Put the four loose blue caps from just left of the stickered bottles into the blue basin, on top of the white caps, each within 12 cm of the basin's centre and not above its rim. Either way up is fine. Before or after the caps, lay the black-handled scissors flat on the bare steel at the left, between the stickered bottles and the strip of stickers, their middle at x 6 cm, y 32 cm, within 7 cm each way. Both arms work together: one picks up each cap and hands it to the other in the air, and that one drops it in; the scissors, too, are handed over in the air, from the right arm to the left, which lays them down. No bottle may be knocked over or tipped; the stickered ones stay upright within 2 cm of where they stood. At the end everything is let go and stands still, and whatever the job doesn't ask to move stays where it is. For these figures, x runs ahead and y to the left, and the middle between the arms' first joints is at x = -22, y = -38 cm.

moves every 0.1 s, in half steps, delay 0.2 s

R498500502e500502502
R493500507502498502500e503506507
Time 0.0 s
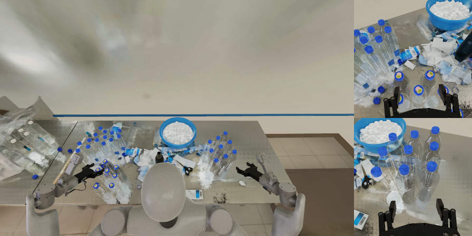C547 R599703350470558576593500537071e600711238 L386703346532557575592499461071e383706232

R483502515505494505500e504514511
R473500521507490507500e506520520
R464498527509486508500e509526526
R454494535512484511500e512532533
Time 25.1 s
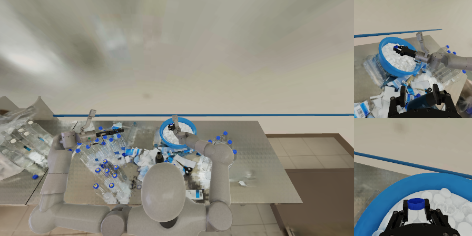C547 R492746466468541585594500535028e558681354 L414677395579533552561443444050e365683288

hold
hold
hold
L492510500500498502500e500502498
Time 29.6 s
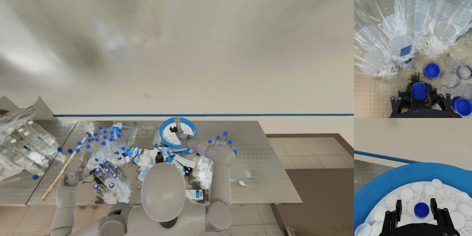C547 R491747462466539586593498537051e561683353 L350766373503581558600496500028e370714260

R433434439515478497500 L539410541508516479490e479448532
R431436439515478497500 L540408543510516482490e481448533
R431434439515478499500e510472492 L541414537508516483490
R433436439515478499500e508474491 L544412536508514481490
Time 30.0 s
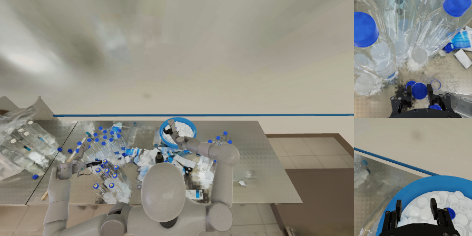C547 R477735449453531583585492551051e564675351 L359747381523575562597481487028e367706266

R433436437515478499500 L548410536508514481490
R429434436515476497500 L550410535508514483490
R427432436515476499500 L553410531508514483490
R426434436515476499500 L554410527508514483490
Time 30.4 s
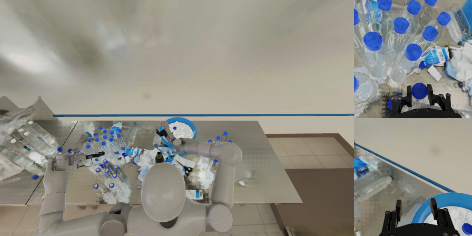C547 R465724438442525578577486562051e564670350 L368732388538568562593470477028e365699272

R426436434515476497500 L556412524508512483490
R426434434515478497500 L559412522508512483490
R426434434515478499500 L561416519508514483490
R426436432516476499500 L566416516508514483490
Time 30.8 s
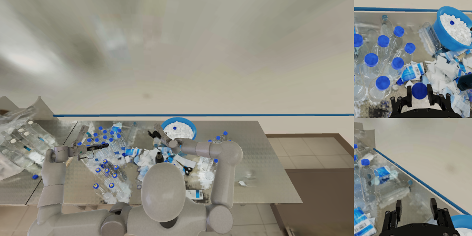C547 R451711425431518570566478572051e562664348 L380714393552559561585459466028e364691278

R426438432517476497500 L567418512506514483490
R426438432515476497500 L569420510508514483490
R426436432515476497500 L573422505508514483490
R428438432515476497500 L575426501507512485490
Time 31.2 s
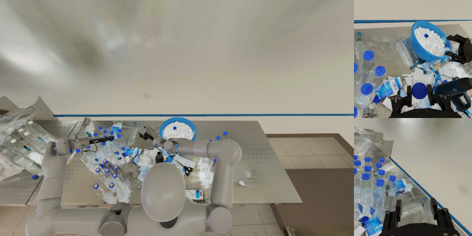C547 R436699412420512559554469578051e558658346 L394696396566548558575450456028e364685283

R428438434515478497500 L578428496507514485490
R428436434515478499500 L581430492508514483490
R456460458510486500500 L548460496504508491490
R484488487504496499500 L515490499
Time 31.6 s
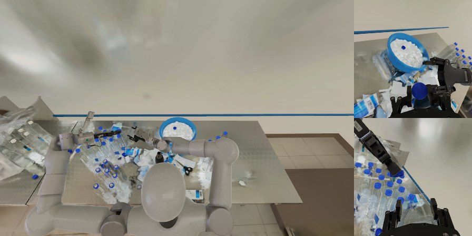C547 R422687399412508547540460583051e553653344 L410681396577536553563444446028e365681286

hold
hold
hold
hold
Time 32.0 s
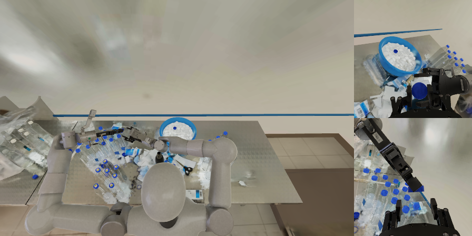C547 R418683395410507543537458583051e549651343 L414678395579533552561443444028e365680287

R487492501494506489500
R475482503490512478500
R468468495493512474500
R470472496491512474500
R480480496497506487467e476488489
R489486496502500498467e496502501
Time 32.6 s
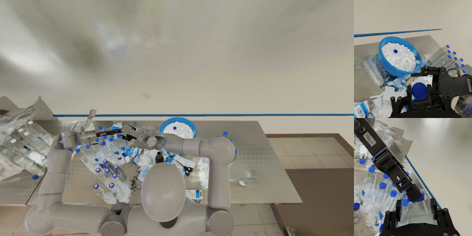C547 R415682397417526550537458583051e545646340 L414678395579533552561443444028e365680287

R500502500498500500478
R500502500498500500491
R500502500498500500491
R500502500498500500491
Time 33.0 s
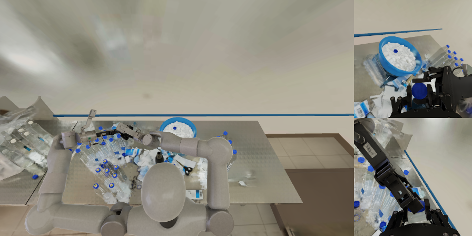C547 R413679396419528551537457582028e542645338 L414678395579533552561443444028e365680287

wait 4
L500498500500500500524
L500498500500500500524
L500500500500500500517
hold
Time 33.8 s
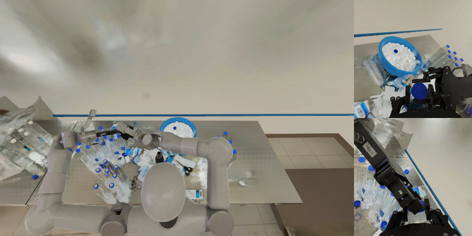C547 R413680396419529551537458583028e542645339 L414678395579533552561443444047e365680287

hold
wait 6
R522520539493508505490e506512509
R583580642474532515490e521546535
R675674751454562525490e538592561
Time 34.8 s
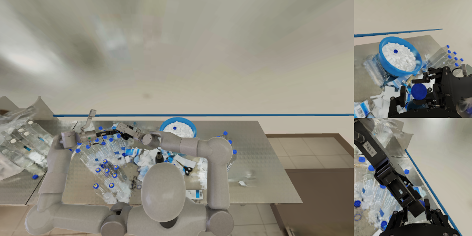C547 R413680397419529551538459583028e543646340 L414677395579533552561443444050e365680287

R635642675468546516490e528570545
R683694671467554513490e532586541
R626628612479538512490e521558527
R714712630473556505490e534586532
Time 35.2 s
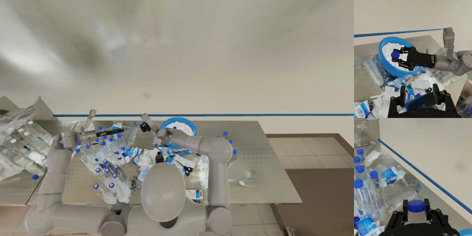C547 R439705434434532568567484572028e548659347 L414677395579533552561443444050e365680287

R744726614474562509490e535596528
R685680571480544500490e527572518
R596598522490522500490e513540507
R541538510498510502490e505518503
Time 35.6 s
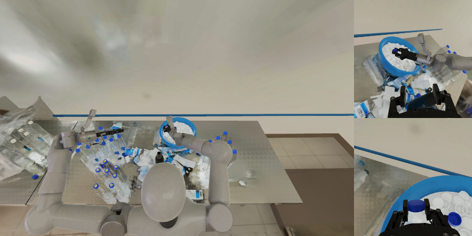C547 R484747459464543583591499541028e554674353 L414677395579533552561443444050e365680287

R524526503
hold
hold
hold
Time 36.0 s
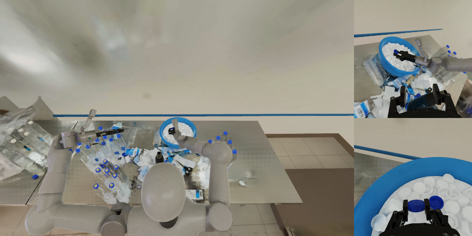C547 R489751460467544584593500537028e555678353 L414677395579533552561443444050e365680286

L485514501498496500500e499510496
L442556504496486499500e494532480
L385614503490474500500e492560460
L342660486484464499500e495576438
L315690456479454502500e501578415
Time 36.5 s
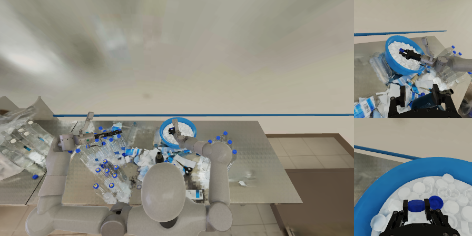C547 R489751460467544584593500537028e555678353 L402689396573536558566442452050e364686281

L312700422476452505500e512570402
L331682398476458509500e519554406
L366644397478466510500e521534421
L419586426487478505500e517516448
